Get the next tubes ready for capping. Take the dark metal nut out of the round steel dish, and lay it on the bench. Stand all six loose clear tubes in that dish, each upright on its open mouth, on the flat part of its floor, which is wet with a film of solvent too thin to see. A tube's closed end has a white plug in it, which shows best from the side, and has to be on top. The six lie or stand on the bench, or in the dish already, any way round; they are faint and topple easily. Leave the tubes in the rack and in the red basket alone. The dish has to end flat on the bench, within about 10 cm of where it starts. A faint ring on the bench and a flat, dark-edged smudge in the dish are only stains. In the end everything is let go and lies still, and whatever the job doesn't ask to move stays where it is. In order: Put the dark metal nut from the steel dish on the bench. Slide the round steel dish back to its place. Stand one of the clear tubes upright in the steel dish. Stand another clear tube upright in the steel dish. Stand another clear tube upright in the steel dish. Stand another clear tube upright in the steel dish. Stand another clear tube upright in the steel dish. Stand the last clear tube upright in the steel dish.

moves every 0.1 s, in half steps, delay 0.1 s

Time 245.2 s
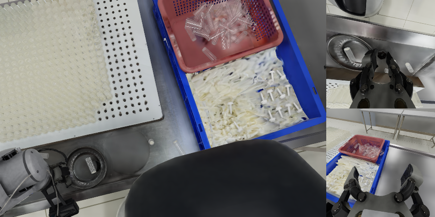C580 R603673317445524580582499557121e603698210 L426733238506599488409500459023e389609206

L552502524481502492490
L552502522479502491490
L550502524481502492490
L548502523483502492490
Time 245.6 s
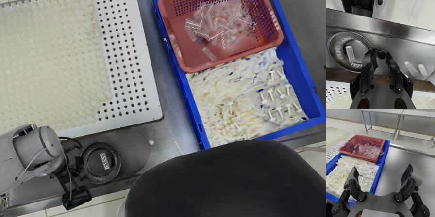C580 R603673317445524580582499557121e603698210 L436733242511596474409500459023e394610221

L537502517487500493490e531502552
L524502512493500496490e524498538
L505504503
L500504498
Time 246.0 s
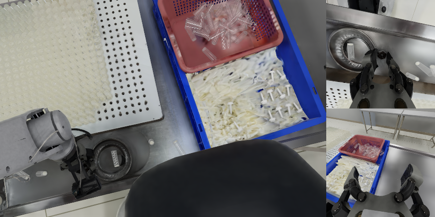C580 R603673317445524580582499557121e603698210 L442733245515593467409500459023e399611230

L495506495
L491508494
L491508494
L495506497
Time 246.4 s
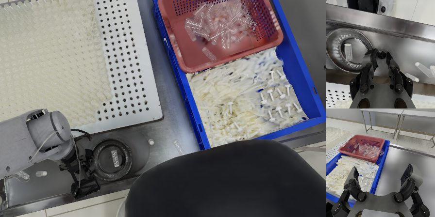C580 R603673317445524580582499557121e603698210 L441734244515593467409500459023e399611231

L497504497
L498502498
hold
hold
L500502498498502500514
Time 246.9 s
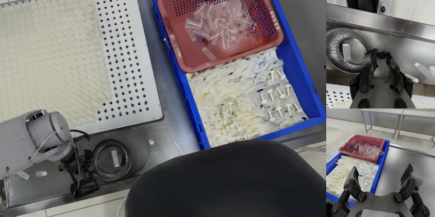C580 R603673317445524580582499557121e603698210 L441735244515593467409500459023e399611230

L500502500498502500506
hold
hold
hold
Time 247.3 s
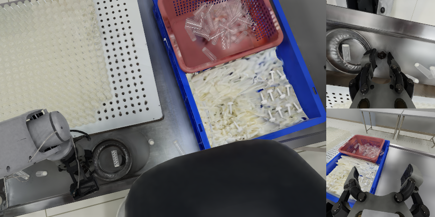C580 R603673317445524580582499557121e603698210 L441735244515593466409500459029e399612231

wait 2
L498492500
L498486498
L509464504509502504500
L519448506517506506500
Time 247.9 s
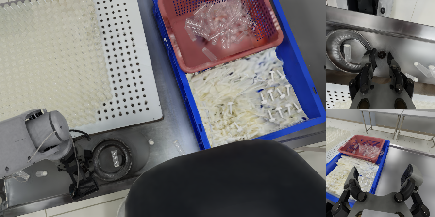C580 R603673317445524580582499557121e603698210 L441734244515593466408500460029e399611230

L551444520535512510493
L573448529547518517493
L588470526550522516495e525490533
L587496524548522513500e540512567
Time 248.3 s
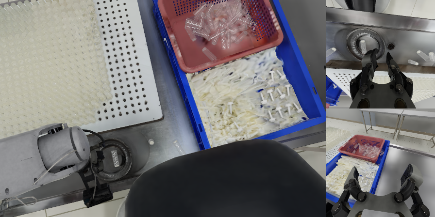C580 R603673317445524580582499557121e603698210 L451723250501600493405499468022e398607227

L567516511537518510500
L559522503527516506500
L531514497512508503500e533514543
L510506490e520490519
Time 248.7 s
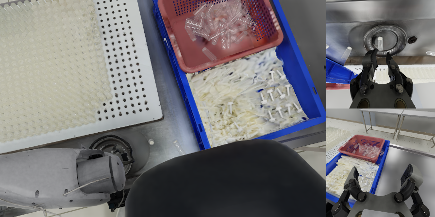C580 R603673317445524580582499557121e603698210 L463725254496598519402500478021e405611238

L496500499
hold
hold
hold
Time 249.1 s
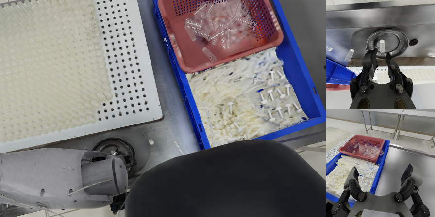C580 R603673317445524580582499557121e603698210 L464726253495598519402500479021e407611241

L498508502504500501500
L498518502510498502500
L497536495510498502500e533516534
L500546492508498502500e543520543
L493534496505500505500
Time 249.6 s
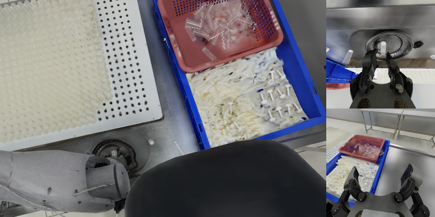C580 R603673317445524580582499557121e603698210 L464730254495596526403501477021e410613244

L497524493
L495512495
L491504496e516488510
L485502494504500501500e515484507
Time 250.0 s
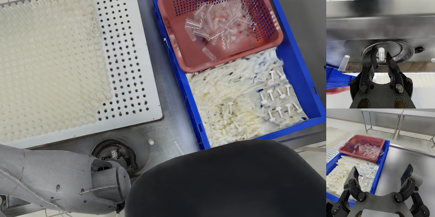C580 R603673317445524580582499557121e603698210 L463734254494596527403500477021e413616247

L475500492505500503500
L478500487505500503500
L482500488506500501500
L494502480504500501500
